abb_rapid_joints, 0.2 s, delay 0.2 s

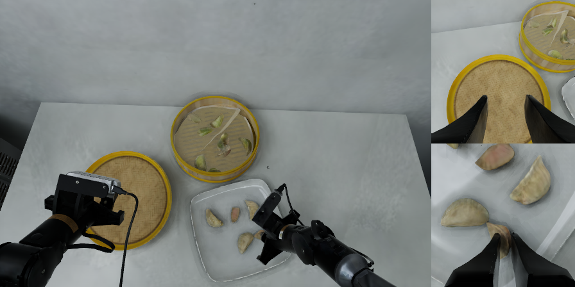R joints 29 94 -39 13 22 -33, 248 -126 29, 19 23 -95, 78 -62 1, 13. L joints -10 62 -44 -3 32 3, 302 238 214, 68 -11 -73, -19 -98 -3, 39. Camera 149 0 777, 43 1 -90, 2 -100 -1
T_ROB_R: MoveAbsJ [29.0,93.7,-39.1,12.9,22.3,-33.4], vmax, fine, tool0;
T_ROB_R: g_MoveTo 12.7;
T_ROB_L: MoveAbsJ [-9.9,62.1,-44.4,-2.8,31.8,3.4], vmax, fine, tool0;
T_ROB_L: g_MoveTo 38.8;

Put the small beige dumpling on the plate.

T_ROB_R: MoveAbsJ [29.3,93.2,-39.6,12.2,23.6,-32.3], vmax, fine, tool0;
T_ROB_R: g_MoveTo 11.9;
T_ROB_L: g_MoveTo 38.9;
